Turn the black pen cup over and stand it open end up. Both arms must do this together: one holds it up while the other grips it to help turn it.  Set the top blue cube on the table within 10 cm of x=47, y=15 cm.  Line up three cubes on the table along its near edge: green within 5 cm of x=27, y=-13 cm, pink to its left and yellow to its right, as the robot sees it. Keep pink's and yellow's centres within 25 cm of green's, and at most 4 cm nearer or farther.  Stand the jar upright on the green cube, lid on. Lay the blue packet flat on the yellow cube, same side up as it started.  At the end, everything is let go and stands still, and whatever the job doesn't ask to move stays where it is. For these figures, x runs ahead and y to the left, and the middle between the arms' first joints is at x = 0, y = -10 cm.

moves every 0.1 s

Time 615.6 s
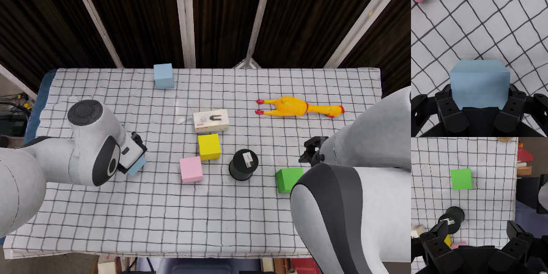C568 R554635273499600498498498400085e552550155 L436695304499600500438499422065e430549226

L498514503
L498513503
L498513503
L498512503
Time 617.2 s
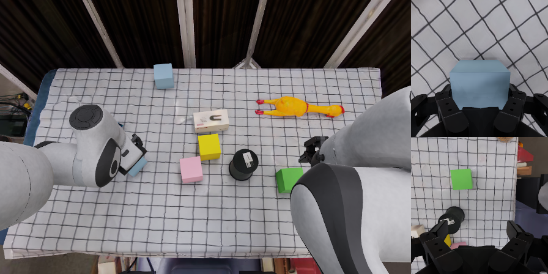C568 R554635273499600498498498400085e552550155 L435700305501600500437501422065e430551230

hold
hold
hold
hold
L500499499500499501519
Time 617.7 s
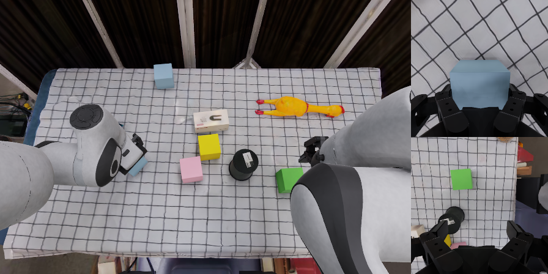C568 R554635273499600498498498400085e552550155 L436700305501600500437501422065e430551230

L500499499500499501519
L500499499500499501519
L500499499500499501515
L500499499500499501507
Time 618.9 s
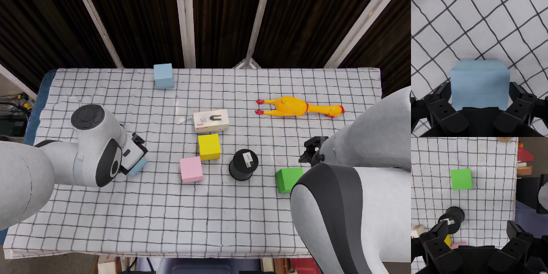C568 R554635273499600498498498400085e552550155 L436700305500600500438500422084e430551230

L500479499
L507459498499498499500
L513442496499495499500
L527445493499489499500
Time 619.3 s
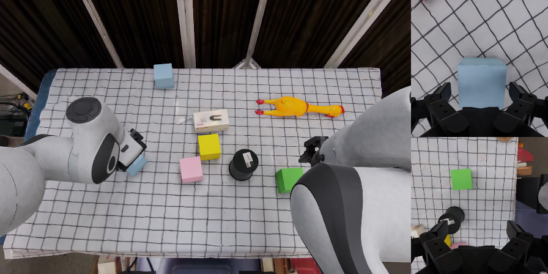C568 R554635273499600498498498400085e552550155 L437691306499600501440500420084e430548224

L539454492500484499500
L544469489499483499500
L548484487498481499500
L548493486498480499500
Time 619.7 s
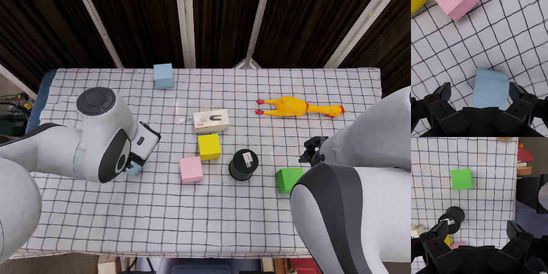C568 R554635273499600498498498400085e552550155 L449681305499600502454501411084e432545215

L541498487498481499500
L542500488498481499500
L543501489498480499500
L539501491498481499500
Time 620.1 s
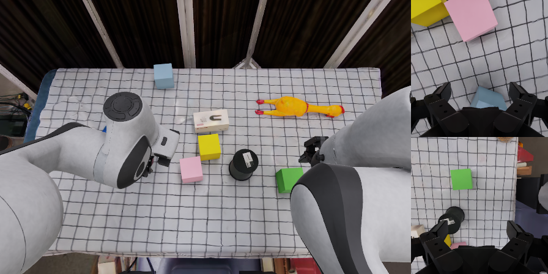C568 R554635273499600498498498400085e552550155 L462681302499600502473502404084e435545214

L542503492498481499500
L544505493498480499500
L541506495498482499500
L540509497498483499500
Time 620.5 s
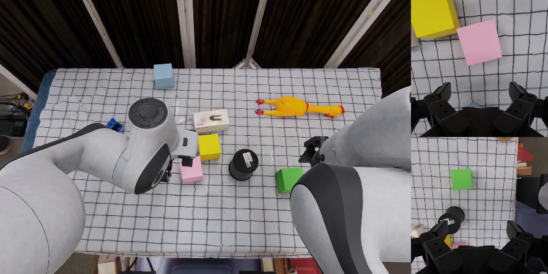C568 R554635273499600498498498400085e552550155 L474681299500600502492502400084e437545215

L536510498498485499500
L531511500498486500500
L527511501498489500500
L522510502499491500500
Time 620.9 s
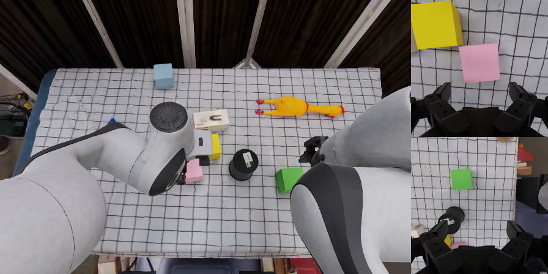C568 R554635273499600498498498400085e552550155 L482683297500600501506501400084e439547217

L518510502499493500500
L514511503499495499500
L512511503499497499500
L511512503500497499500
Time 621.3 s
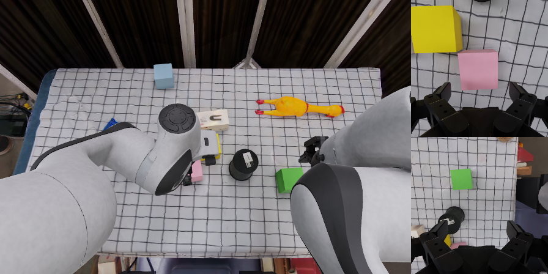C568 R554635273499600498498498400085e552550155 L485685297499600500511500401084e441548219

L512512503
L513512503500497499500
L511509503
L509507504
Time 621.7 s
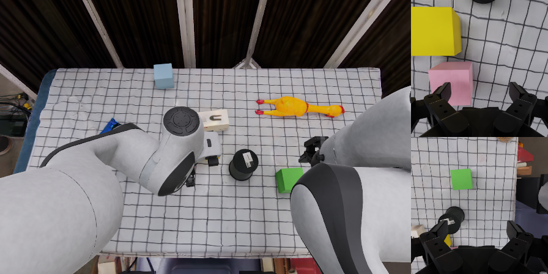C568 R554635273499600498498498400085e552550155 L486687296499600500514500401084e442548221

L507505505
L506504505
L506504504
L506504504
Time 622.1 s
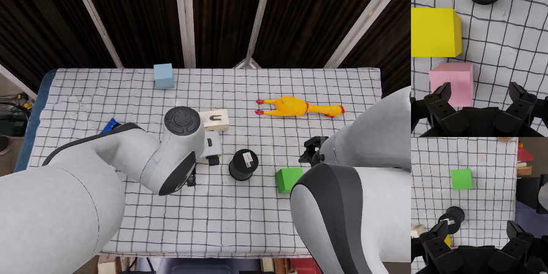C568 R554635273499600498498498400085e552550155 L487688297499600500514500401084e442549222

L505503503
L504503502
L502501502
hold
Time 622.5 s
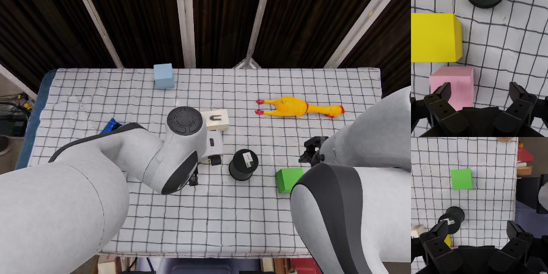C568 R554635273499600498498498400085e552550155 L488689297500600500514500401084e442549223

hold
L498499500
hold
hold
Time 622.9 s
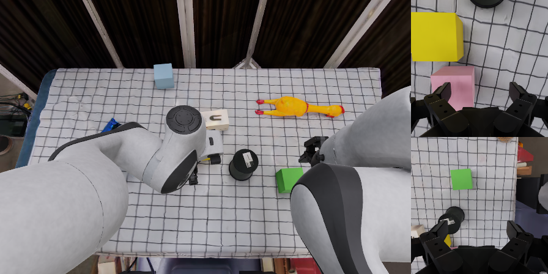C568 R554635273499600498498498400085e552550155 L488689298500600500514500401084e442549223

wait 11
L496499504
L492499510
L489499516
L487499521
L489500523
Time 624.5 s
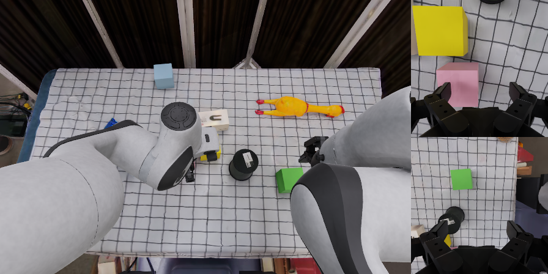C568 R554635273499600498498498400085e552550155 L485688301500600501515501401084e441549224

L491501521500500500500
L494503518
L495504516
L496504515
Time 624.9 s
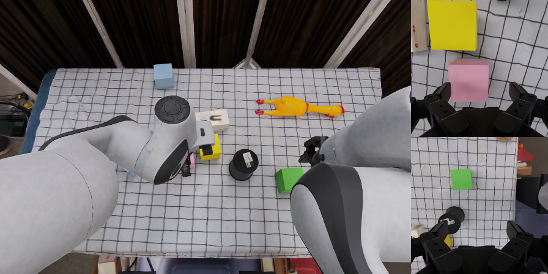C568 R554635273499600498498498400085e552550155 L483688304501600502516502401084e441550225

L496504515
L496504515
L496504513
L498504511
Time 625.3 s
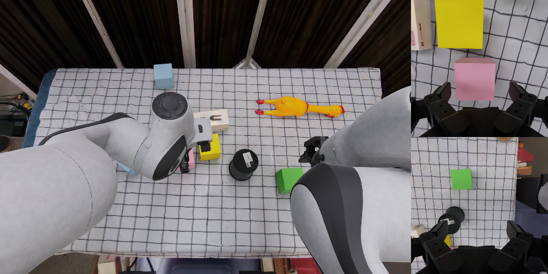C568 R554635273499600498498498400085e552550155 L482688307501600502516502401084e441550226

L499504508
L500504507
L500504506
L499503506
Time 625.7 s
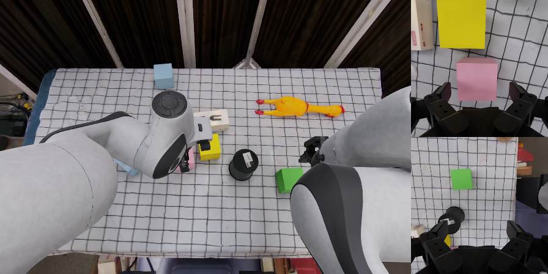C568 R554635273499600498498498400085e552550155 L482688308501600502515502401084e441551227

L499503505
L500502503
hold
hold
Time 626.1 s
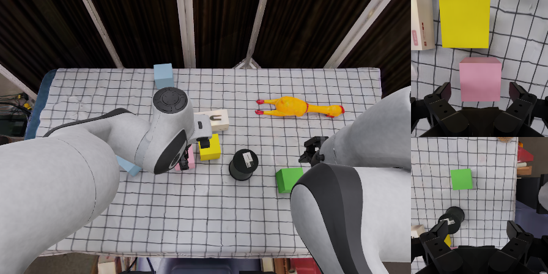C568 R554635273499600498498498400085e552550155 L481689309500600500515500401084e441552229

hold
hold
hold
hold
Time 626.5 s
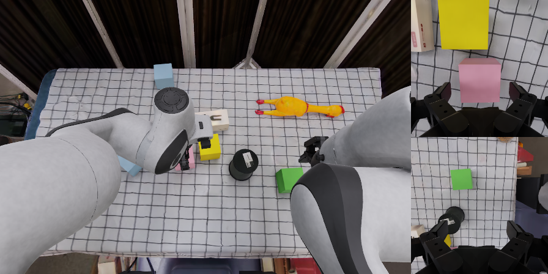C568 R554635273499600498498498400085e552550155 L482689309500600500514500401084e441552229

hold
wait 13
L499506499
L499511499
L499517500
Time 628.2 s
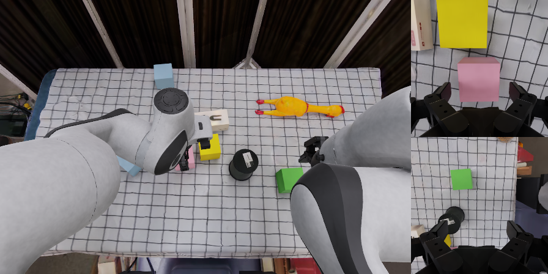C568 R554635273499600498498498400085e552550155 L481689308500600500515500401084e441552229

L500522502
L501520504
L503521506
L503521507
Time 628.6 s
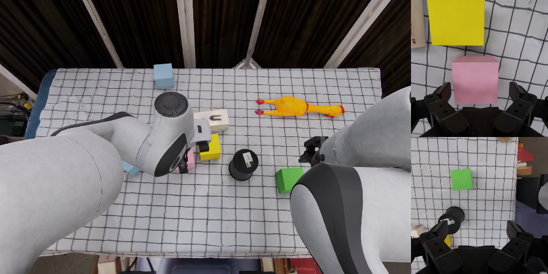C568 R554635273499600498498498400085e552550155 L480693307499600498514498401084e442553231

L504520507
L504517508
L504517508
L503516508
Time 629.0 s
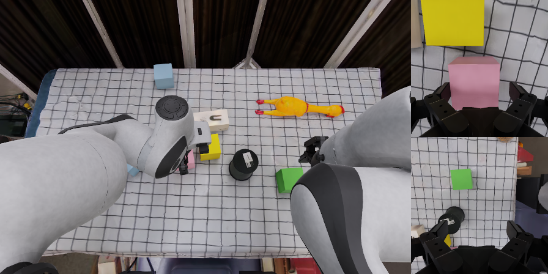C568 R554635273499600498498498400085e552550155 L480696307499600498514498401084e442554233

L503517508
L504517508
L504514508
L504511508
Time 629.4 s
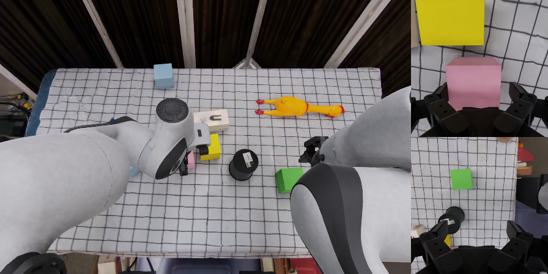C568 R554635273499600498498498400085e552550155 L480698307499600498514498401084e443555234

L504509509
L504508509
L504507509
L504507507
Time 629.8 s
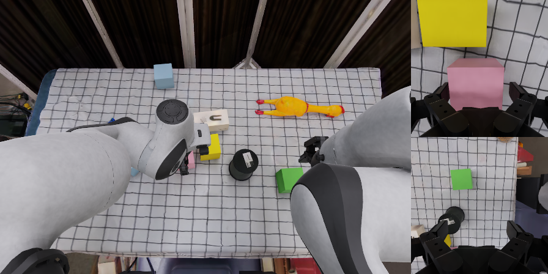C568 R554635273499600498498498400085e552550155 L481699308500600500514500401084e443556235

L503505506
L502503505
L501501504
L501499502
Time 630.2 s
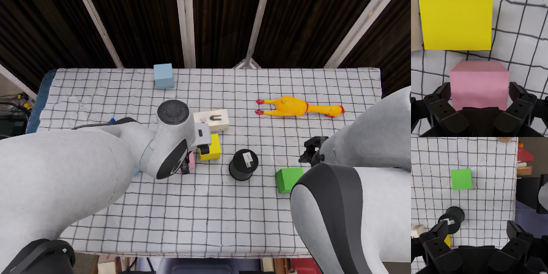C568 R554635273499600498498498400085e552550155 L481701309500600500515500401084e443557236

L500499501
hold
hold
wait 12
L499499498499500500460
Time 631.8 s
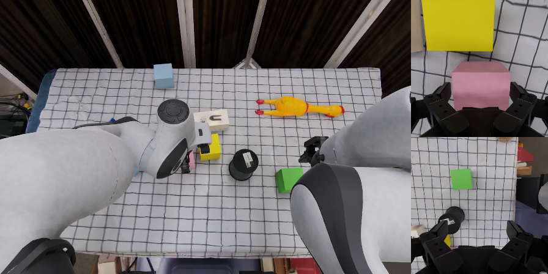C568 R554635273499600498498498400085e552550155 L482701309500600501515501401084e444557236

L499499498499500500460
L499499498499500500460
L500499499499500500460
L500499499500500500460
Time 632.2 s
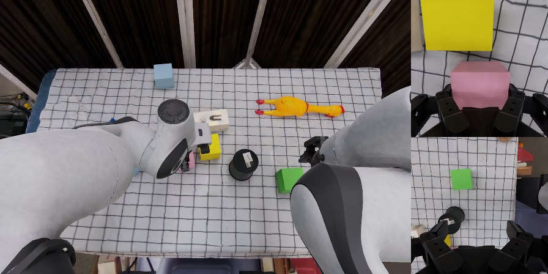C568 R554635273499600498498498400085e552550155 L481701309500600500515500401064e444557236

L500499499500500500460
L500499499500500500460
hold
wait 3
L500490499
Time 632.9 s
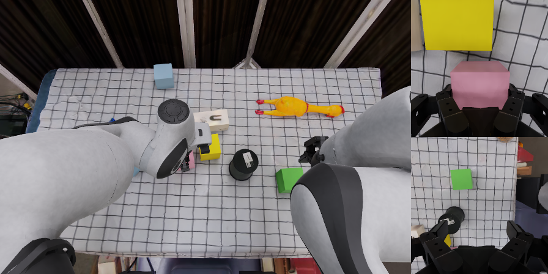C568 R554635273499600498498498400085e552550155 L481701309500600500515500401063e443556236

L500481499
L496474486500501500490
L493471474500502500490
L491473466500503499490
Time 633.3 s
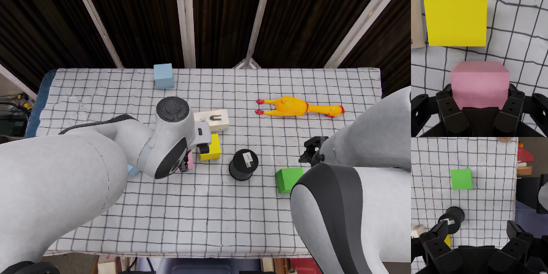C568 R554635273499600498498498400085e552550155 L480695306499600500514500401063e442553231

L488479457500504499490
L486485452500505499490
L484489449500506499490
L487492461501505498490
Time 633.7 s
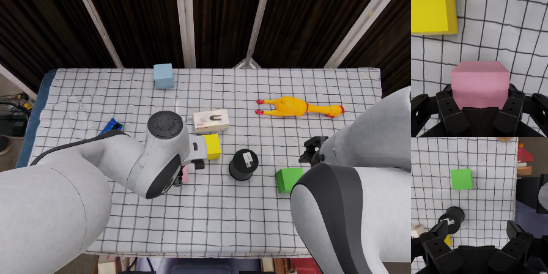C568 R554635273499600498498498400085e552550155 L476691294498600498510498401063e440548221

L488494462502505498490
L488496462503505497490
L487498458503505497490
L490498468503504497490
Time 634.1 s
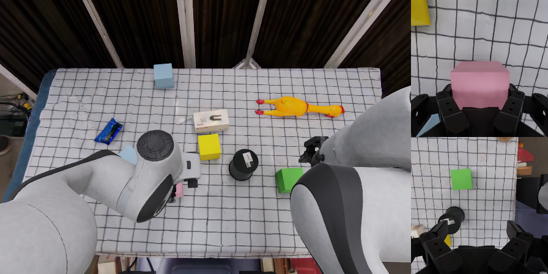C568 R554635273499600498498498400085e552550155 L472691282498600497507497400063e438545213

L489499467503504498490
L490501468504505498490
L490502467504505497490
L492502471504505497490
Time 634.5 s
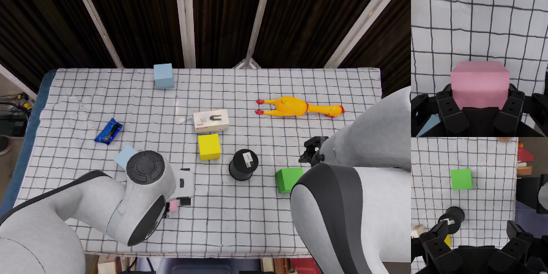C568 R554635273499600498498498400085e552550155 L468692271498600497503497400063e436543206

L495506478504504498490
L498508486504503498490
L500510491504503498490
L501510494503502498490
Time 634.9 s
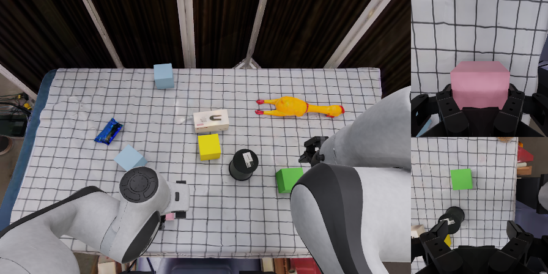C568 R554635273499600498498498400085e552550155 L466695265498600498501498400063e436543203

L502508497503502498490
L504509501503502498490
L505510503503502498490
L505512504503502498490
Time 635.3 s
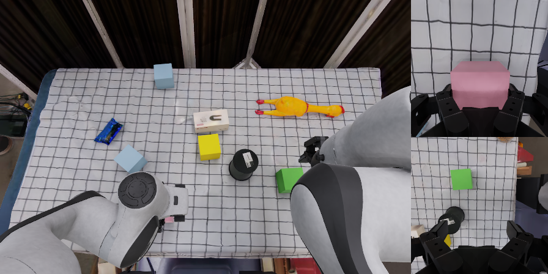C568 R554635273499600498498498400085e552550155 L466697264499600498501498400063e436543205

L505513504502502498490
L504512505502501498490
L504509505
L504506506502501499490
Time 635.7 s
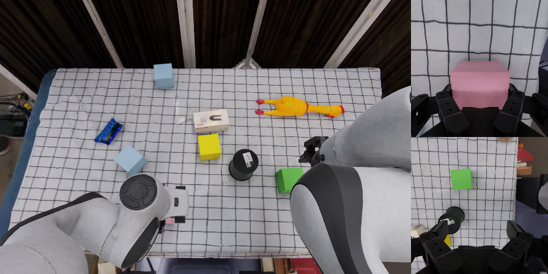C568 R554635273499600498498498400085e552550155 L466699263499600498500498400063e437544208

L504504507503501499490
L504503508503501499490
L504503508503500498490
L503503506
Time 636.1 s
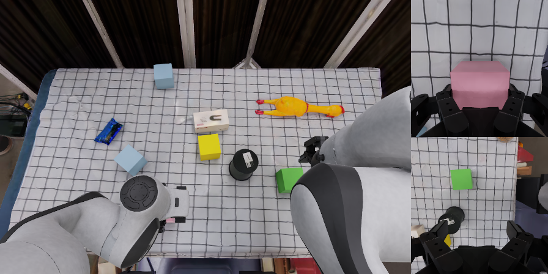C568 R554635273499600498498498400085e552550155 L466699265500600500500500400063e437544209

L502503504
L501502502
hold
L501499501
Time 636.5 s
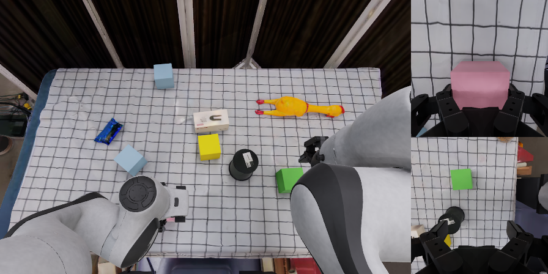C568 R554635273499600498498498400085e552550155 L467700265500600500500500400063e438544210

L501498501
L501498501
hold
hold
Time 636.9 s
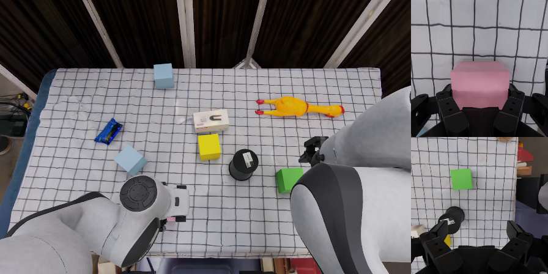C568 R554635273499600498498498400085e552550155 L467700265501600501500501400063e438544210

hold
hold
L499499499499500500521
L499499499499501501521
L499499499500501501521
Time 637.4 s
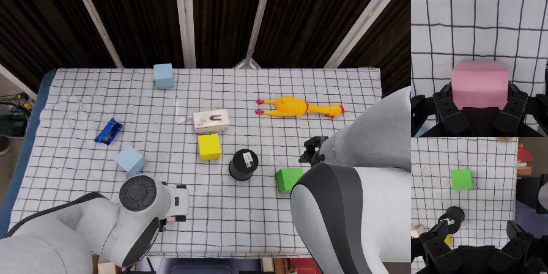C568 R554635273499600498498498400085e552550155 L467700265501600500500500400073e438544210

L499499499500501501516
L499500499500500501507
hold
hold
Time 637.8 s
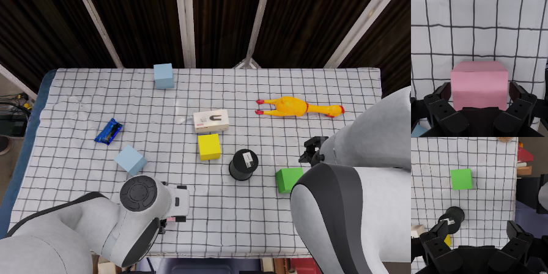C568 R554635273499600498498498400085e552550155 L467700265500600500499500400085e438544210

hold
hold
hold
hold
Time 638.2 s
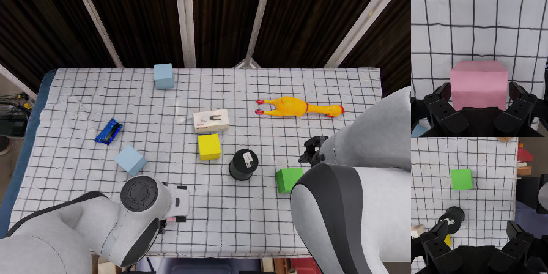C568 R554635273499600498498498400085e552550156 L467700265500600500500500400085e438544210

hold
R506504505 L500490500
R511509510500498500500 L500482500
R520518517 L500467501
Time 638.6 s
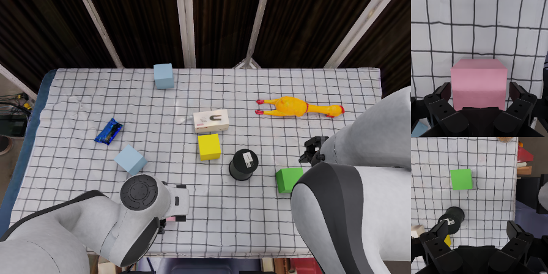C568 R555636274498600498498498400085e552549157 L466698265499600500501500400085e437544207

R528527524501496499500 L501456501
R530530526500496499500 L503454500
R529537525500495499500 L495459509501498498500
R527540525500495499500 L487467517501494498500
